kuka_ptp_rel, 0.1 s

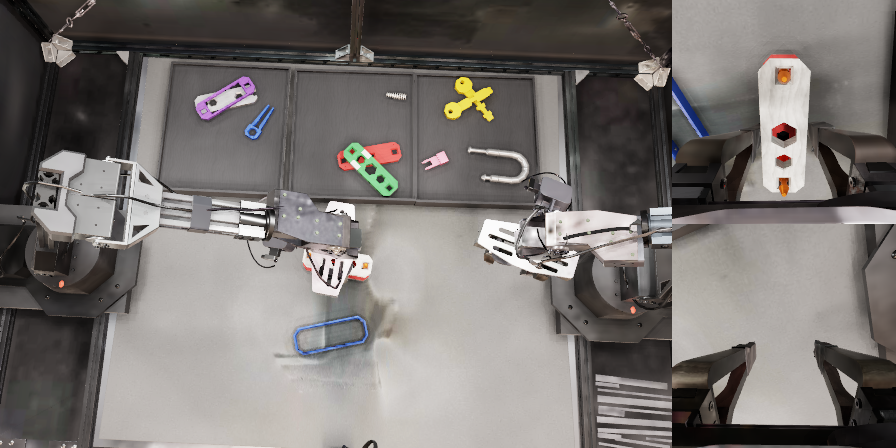R joints -2 -25 51 -2 64 107, 11 -269 102, -1 0 -100, -32 -95 0, 49. L joints 1 25 0 3 66 -171, 11 13 62, 1 -1 -100, 99 -14 1, 38. Camera -164 10 1061, 23 1 -97, 5 -100 0

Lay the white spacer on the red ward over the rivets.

R: GRIP(49.4)
L: PTP_REL {A1 0.00, A2 0.11, A3 0.29, A4 0.00, A5 -0.41, A6 -0.02}
L: GRIP(0.0)
